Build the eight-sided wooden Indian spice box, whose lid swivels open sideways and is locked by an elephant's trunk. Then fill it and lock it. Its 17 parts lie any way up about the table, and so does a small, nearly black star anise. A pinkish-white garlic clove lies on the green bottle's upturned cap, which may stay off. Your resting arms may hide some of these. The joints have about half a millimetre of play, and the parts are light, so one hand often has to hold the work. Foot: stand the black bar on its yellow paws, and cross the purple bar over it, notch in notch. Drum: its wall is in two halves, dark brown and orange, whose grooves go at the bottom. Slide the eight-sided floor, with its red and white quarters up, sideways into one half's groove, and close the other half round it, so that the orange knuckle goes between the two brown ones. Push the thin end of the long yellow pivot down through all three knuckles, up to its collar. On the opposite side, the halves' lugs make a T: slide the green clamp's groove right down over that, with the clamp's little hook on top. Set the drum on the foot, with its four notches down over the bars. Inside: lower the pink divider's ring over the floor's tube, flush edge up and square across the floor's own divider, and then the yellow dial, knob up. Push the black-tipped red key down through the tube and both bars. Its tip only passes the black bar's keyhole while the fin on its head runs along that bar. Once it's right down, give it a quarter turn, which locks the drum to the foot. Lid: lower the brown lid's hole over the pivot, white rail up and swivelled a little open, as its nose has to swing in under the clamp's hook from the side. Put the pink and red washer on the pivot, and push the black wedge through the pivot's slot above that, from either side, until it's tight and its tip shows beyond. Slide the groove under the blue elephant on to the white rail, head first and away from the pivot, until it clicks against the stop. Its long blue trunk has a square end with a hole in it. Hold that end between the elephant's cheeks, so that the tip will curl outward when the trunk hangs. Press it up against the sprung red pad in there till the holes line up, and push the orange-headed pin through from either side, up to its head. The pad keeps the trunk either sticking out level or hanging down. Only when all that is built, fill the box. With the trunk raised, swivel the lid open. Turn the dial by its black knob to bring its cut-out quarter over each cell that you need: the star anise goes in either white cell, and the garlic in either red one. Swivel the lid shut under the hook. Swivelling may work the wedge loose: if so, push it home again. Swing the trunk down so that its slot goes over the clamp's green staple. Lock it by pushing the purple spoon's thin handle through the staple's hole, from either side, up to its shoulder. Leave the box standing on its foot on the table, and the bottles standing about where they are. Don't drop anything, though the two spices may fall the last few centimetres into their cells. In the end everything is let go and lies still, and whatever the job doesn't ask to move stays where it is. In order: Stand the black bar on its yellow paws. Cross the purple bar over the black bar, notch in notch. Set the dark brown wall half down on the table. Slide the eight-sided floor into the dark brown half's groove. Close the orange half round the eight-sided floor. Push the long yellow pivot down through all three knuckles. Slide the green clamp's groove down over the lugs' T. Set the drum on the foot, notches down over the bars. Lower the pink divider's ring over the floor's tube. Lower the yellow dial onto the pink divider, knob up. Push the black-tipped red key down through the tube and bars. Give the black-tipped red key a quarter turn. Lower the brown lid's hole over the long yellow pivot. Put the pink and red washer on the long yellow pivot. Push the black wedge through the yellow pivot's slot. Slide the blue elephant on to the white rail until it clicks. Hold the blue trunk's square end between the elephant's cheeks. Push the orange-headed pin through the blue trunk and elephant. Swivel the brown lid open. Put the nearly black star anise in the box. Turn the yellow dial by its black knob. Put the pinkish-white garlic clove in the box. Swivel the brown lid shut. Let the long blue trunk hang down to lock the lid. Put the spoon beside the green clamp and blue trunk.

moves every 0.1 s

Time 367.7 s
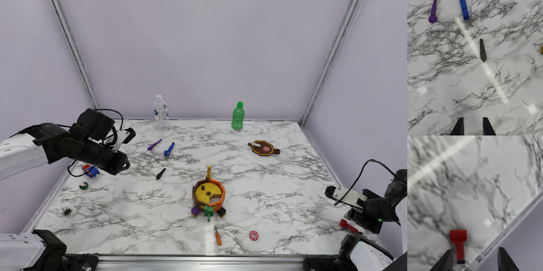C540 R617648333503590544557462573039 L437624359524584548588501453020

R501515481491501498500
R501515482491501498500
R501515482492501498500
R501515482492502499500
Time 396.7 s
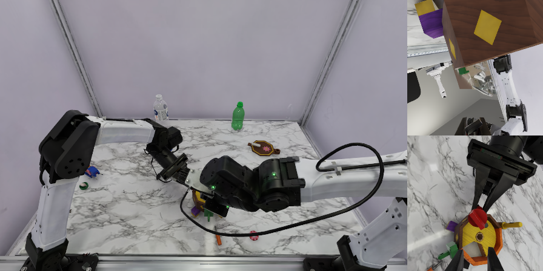C540 R501619333452568555536458583020 L493634345571537441570472566013

R496500502504501500500 L500499495494500499490
R496500502504501500500 L500499495494500499490
R497500501503501500500 L499500495494500499490
R498500501 L499500495495500500490
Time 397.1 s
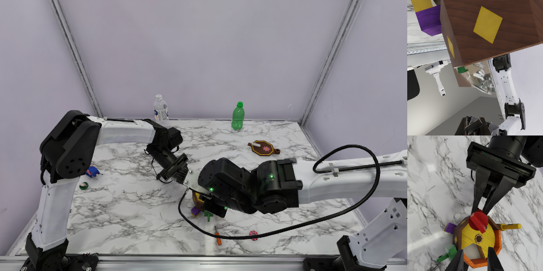C540 R500619334452567557537456582020 L493634344572535440569472567013

L499500495496500500490
L498500496
L498501497
L498502497
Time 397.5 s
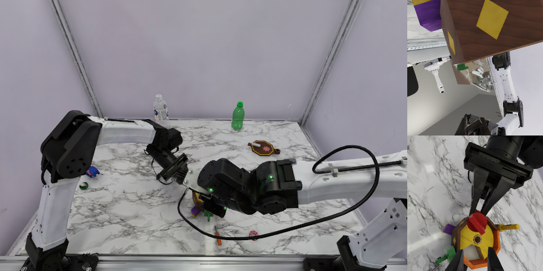C540 R500619334453566558537455581020 L494633344572533439569473567013

L498503498
L499503498
L499503498
L499502499
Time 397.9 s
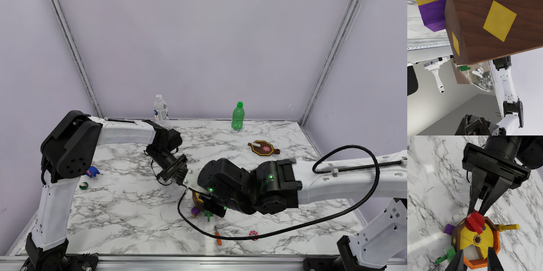C540 R499619334452566558537455581020 L493634343572533439569475568013

hold
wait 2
R496505504499499500500
R493508507498499500500
R492509509497498500500
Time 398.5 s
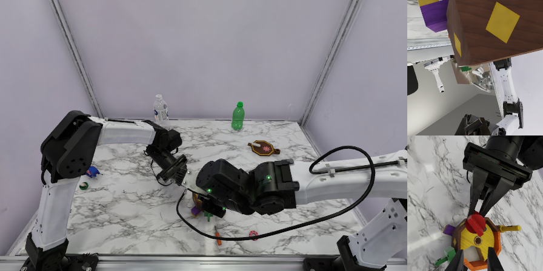C540 R499620334453566558536455581020 L493634343572533439569475568013

R492509509497498500500
R493506508498499501500
R492505506498499502500
R492505505498498502500
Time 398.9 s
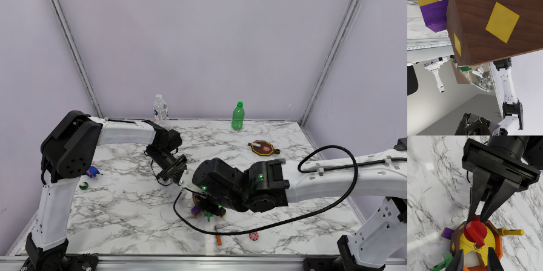C540 R497623337453567558536455582020 L493634343572533439569475568013

R493506506498499502500
R493506507
R494505505
R496503504
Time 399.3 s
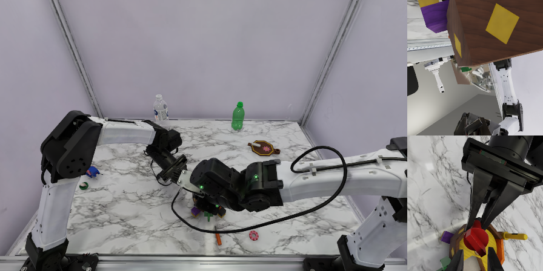C540 R496624338453567558536455582020 L493634343572533439569475568013

R497501502
R497501502
R497501502
R497501502
R497501502
R497501501
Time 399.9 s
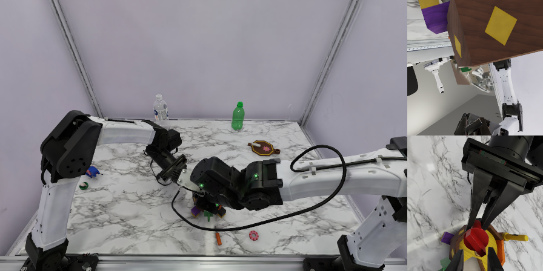C540 R495624338453567557536456582020 L493634344572533439569475568013

R498501501 L501499499
L502499498
L502499498
L502499499
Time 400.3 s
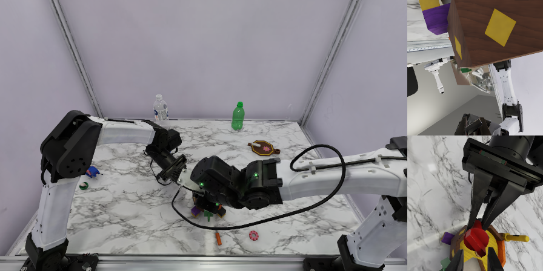C540 R495625338452568556536457583020 L493635344572534439569475568013

L501498500
hold
hold
R499500499500499500480
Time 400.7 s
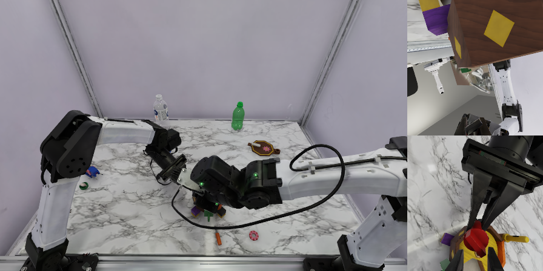C540 R495624339452567556536457583014 L492635344572534440569475568013

R499500499500499500480
R500501498500499499491 L501498499
R504502498 L501498499
R505501499 L501498499
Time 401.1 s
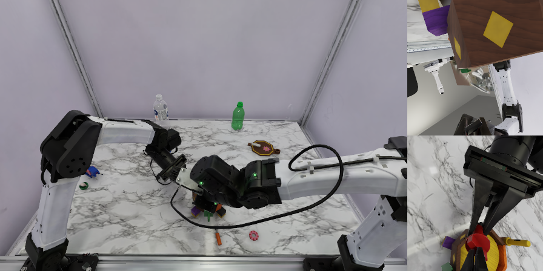C540 R494624339450567555536458583000 L492635344572534440569474568013

R505501499
R504501499
R504501499
R504501499
R504501500
R504500501
R503500501
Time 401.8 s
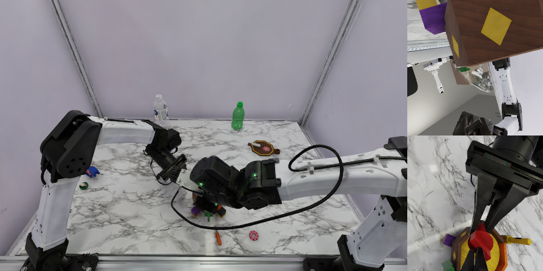C540 R495625338451568555535457583000 L493634344573533440568474568013

R502499501
R501498501
R500497502 L499502501
R499497501 L498502501
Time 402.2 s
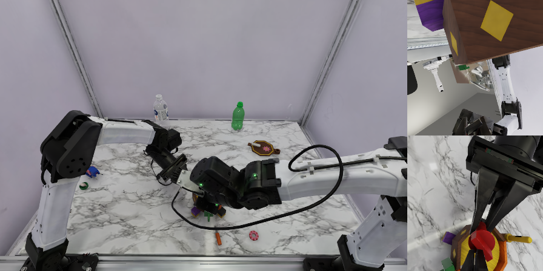C540 R495625338452568555534457583000 L493634344573532439568474568013

R499497501 L498502501
R499497501 L498502501
R500497502 L498502501
R499497502 L499502501
R499497501501501502520 L499502501
R499497501501501502520 L499502500
R499497502501501502516 L499502500
R501496507 L498503499
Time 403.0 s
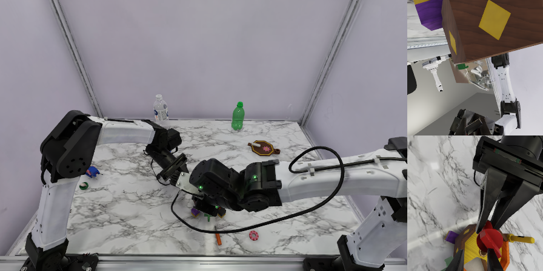C540 R495626337452569554533457584019 L493633344573531439568474568013

R501497507 L499503499
R501497506 L499503499
R504492502 L499502499
R508488498 L499502499
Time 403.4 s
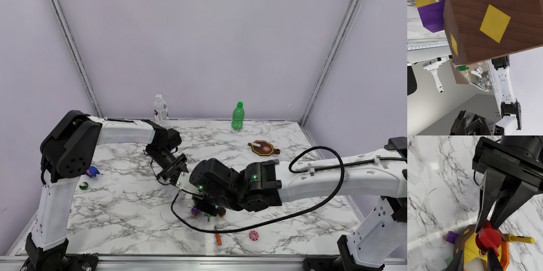C540 R495625337452568555534456583019 L493634344573533440568474568013

R511484494
R513485485
R513492477496498498500
R514498473495497495500
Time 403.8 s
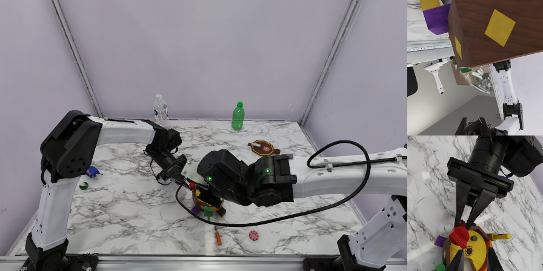C540 R498616339450562561541455579019 L493634344572534439569475568013

R511505474494496494500
R508508478494496494500
R506510482494496494500
R504511483495496494500
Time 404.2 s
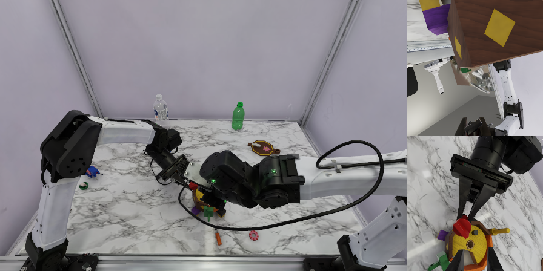C540 R499615337451563561541455579019 L493634344572534439569475568013

R503510483495496495500
R502509484495496495500
R502508485495496496500
R501506489496497497500 L501498500
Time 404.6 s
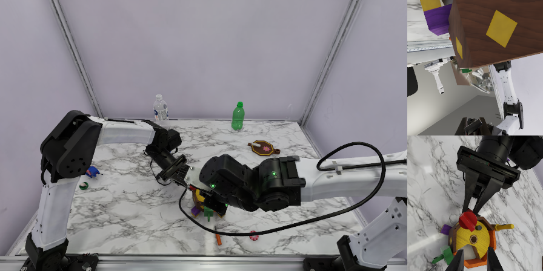C540 R500617335453566559538455581019 L492635344572534439569475568013

R500503493496498499500 L501498501
R498501495498498500500 L501498501
R497499497 L501498501
R498499499
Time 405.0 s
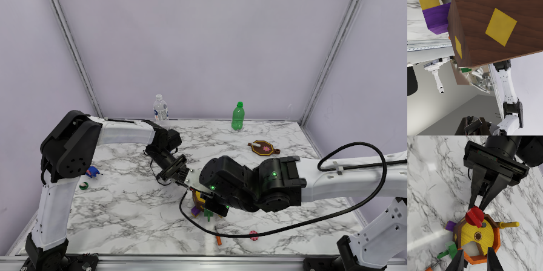C540 R501618333453568556536457582019 L493634344572533439569475568013

R498499500
R499498501
R499498501
hold
R499498501
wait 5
R498501503 L501500499
R498503505500499499500 L501500498
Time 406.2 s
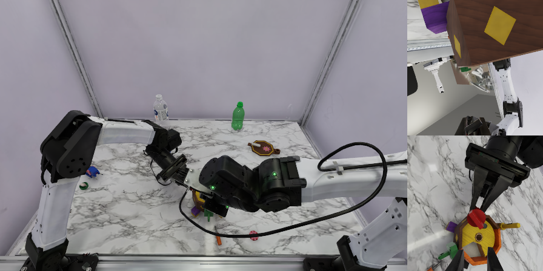C540 R500618333452567556536457583019 L493634344572533439569474568013

R498503505
R499504503
R499505503 L500500498
R500506503 L499500497
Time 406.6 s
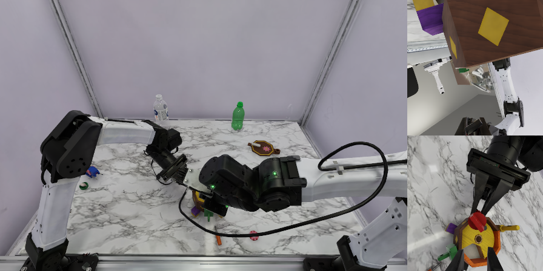C540 R499617333451567556535456583019 L493634344573533440569473567013

R500506503 L499500498
R500506503 L499500498
R500506503 L499500498
R500505502 L499500498
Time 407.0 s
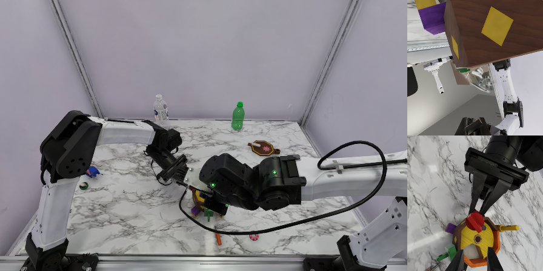C540 R500617334451567556535457583019 L493634344572533439569474568013

R500505501
R499505500
R500503500
R500502500
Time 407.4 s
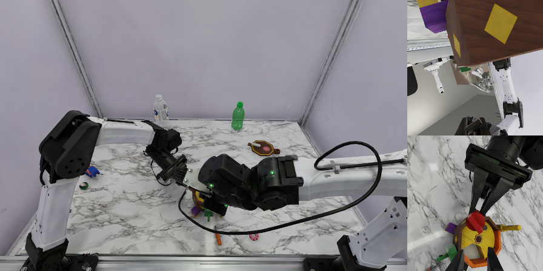C540 R499619334452568555535457583019 L493634343572533439569474568013

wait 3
R497505504
R494508508
R492511510501499500500
R492511509
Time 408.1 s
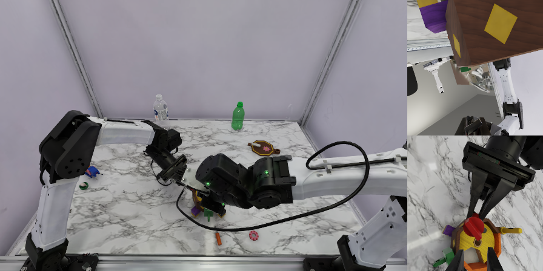C540 R498621336452568556535456583019 L493634343572533439569474568013

R493509506
R494509504
R495510504
R496512505
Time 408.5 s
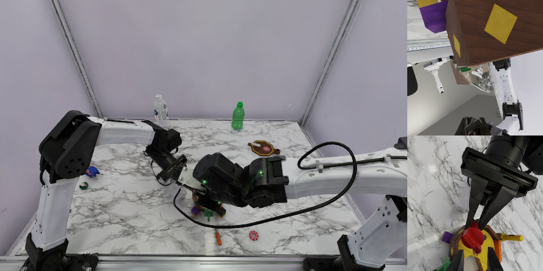C540 R496622338451567556535456583019 L493634343572533439569474568013

R497512505
R498510503
R500508501
R501506499
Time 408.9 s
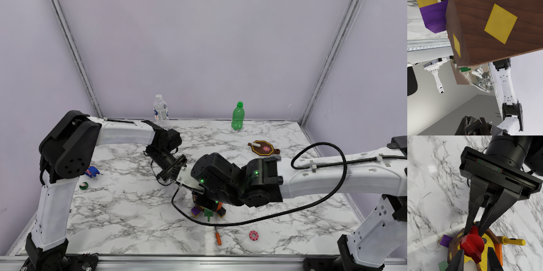C540 R494623339451567556535456583019 L493634343572533439569474568013

R502506499
R502507499
R502507499
R503507499
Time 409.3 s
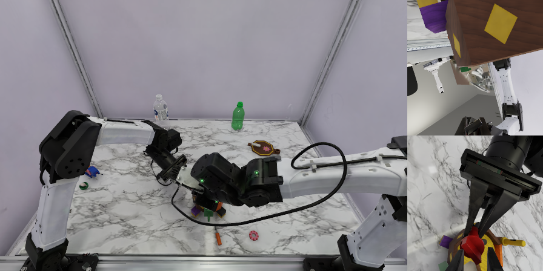C540 R494623339450566556535456583019 L493634343572533439569474568013

R503507499
R503507499
R503506499
R502503500
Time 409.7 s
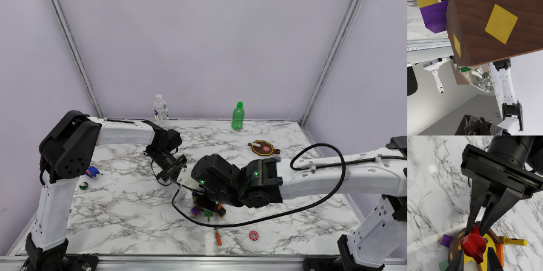C540 R495624339451567556534456583019 L493634343572533439569474568013

R501502500
R501502500
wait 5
R501501499500500499481
R501501499500500499481
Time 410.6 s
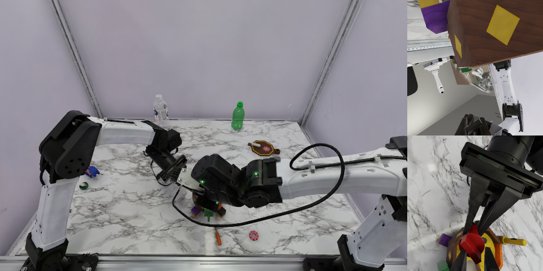C540 R495624339451567556533455583014 L493634343572533439569475568013

R500501498499500500487
R500501498499501501487
R500501499498501501487
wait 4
R500501499499501500514
R500501499499501500507
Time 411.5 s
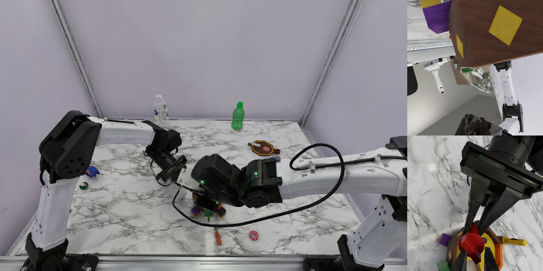C540 R495625339451568555534456583018 L493635343572533439569475568013

R500500499499501500506
R500498500
R499496500502498499500
R499496500503498499500
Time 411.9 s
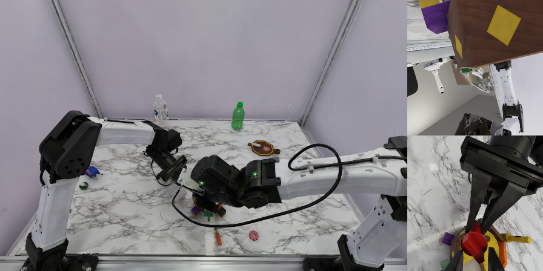C540 R495626339452568555536458583020 L493635343572533439569475568013

R499496501503498499500
R503491496502498499500
R507487493
R510482489
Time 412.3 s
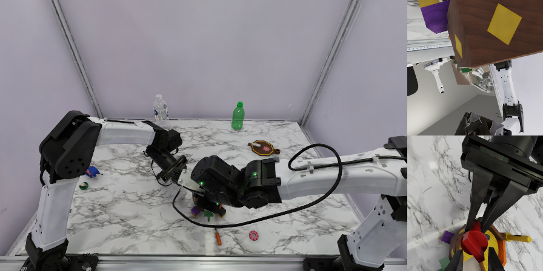C540 R496626339453569555534457584020 L493634343572533439569475568013

R512477486
R512473485
R512471485502500503500 L499500502
R509476491502501504500 L499500502
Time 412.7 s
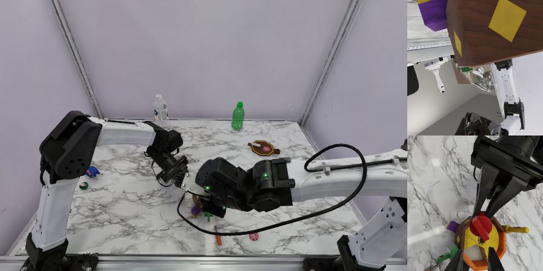C540 R499622333453570553530456585020 L494634342572533438569474567013

R506480498502503504500 L499500502
R504484503502503504500 L499500502
R503486504502504504500 L499500502
R502485504502503504500 L499500502
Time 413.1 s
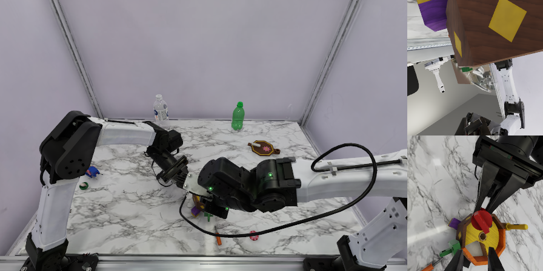C540 R500622332453571553530457585020 L494634342572533438569474567013

R501485504503503504500 L499500502
R501485504503503504500 L499500502
R500487503502502504500 L499500502
R499490502501501503500
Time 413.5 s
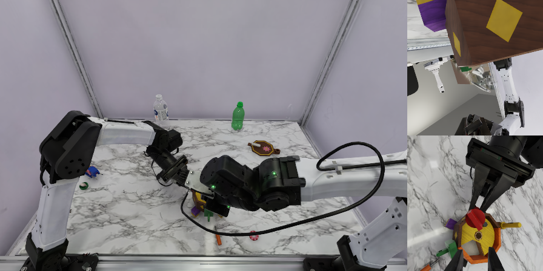C540 R501619333452569555533456584020 L493634343572533439569474568013

R497494501
R497497500
R498499500
hold
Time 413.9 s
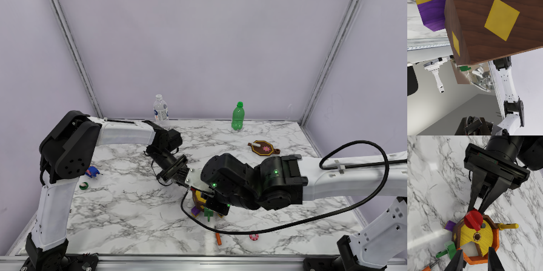C540 R501618333452568555534456583020 L493634343572533439569474568013

hold
hold
hold
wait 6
R498502502 L500501501
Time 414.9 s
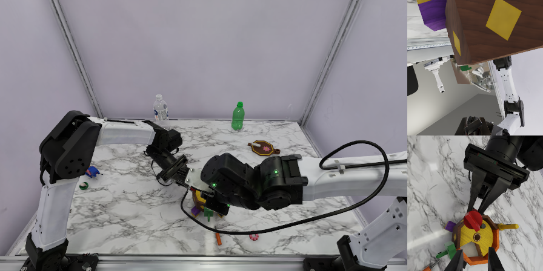C540 R500617333451568555534456583020 L493634343572533439569474568013

R497504504500498499500 L499502502
R498504503 L499501502
R498505502500497498500 L499503501
R499506501499498498500 L499504500
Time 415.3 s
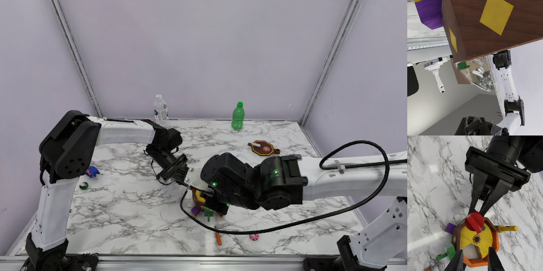C540 R500617334450567556534456583020 L493633343572533439569473567013

R499507501499498498500 L499504500
R499507501499498498500 L499504500
R499506501499498498500 L499504500
R500507501499499497500 L499504500
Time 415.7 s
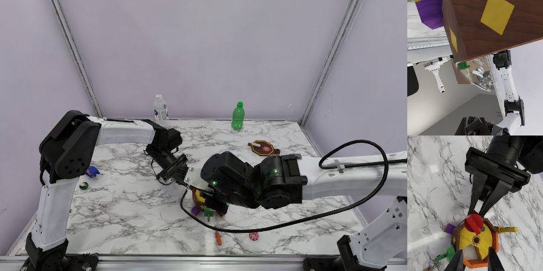C540 R500617334450567555533456584020 L493633343572533439569473567013

R500506500 L499504500
R500505499 L499504500
R501502499 L500503500
L500502500
